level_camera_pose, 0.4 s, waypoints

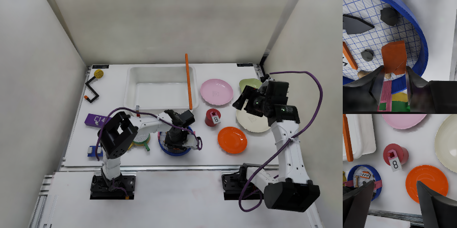R 309 713 477, -19 67 72, 93 37 -10, 68. L 1 924 385, 15 99 -7, -25 -3 -97, 32. Camera 959, 0 85 52, 100 0 0
R577678369481567572593537490068 L500731346515599493475497403032

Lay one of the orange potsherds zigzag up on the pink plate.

R564672371456573553578560482067 L501714354536593506476516404000
